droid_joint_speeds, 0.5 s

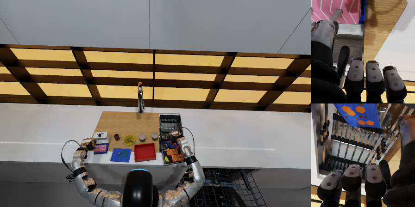R joints -60 -63 41 13 -14 3 46, 391 -183 117, -4 16 -99, -98 -17 1, 52, tips -10 -63 143, -9 -130 145, 3 -82 91, 19 -84 92, 32 -91 84. L joints -34 69 5 47 33 -30 -38, 350 388 86, 18 -27 -95, 96 28 10, 30, tips -3 81 138, -2 125 140, 6 89 85, 19 95 84, 32 100 78. Camera -66 -42 963, 71 -1 -71, 1 -100 3

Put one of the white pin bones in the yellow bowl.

[0.00, 0.00, 0.00, 0.00, 0.00, 0.00, 0.00, 0.32, 0.000, 0.000, 0.000, 0.000, 0.000, 0.000, 0.000, 0.000, 0.000, 0.000, 0.000, 0.000, 0.000, 0.000, 0.000, 0.03, -0.07, 0.00, 0.05, 0.00, 0.03, 0.05, 0.67, 0.000, 0.000, 0.000, 0.000, 0.000, 0.000, 0.000, 0.000, 0.000, 0.000, 0.000, 0.000, 0.000, 0.000, 0.000]
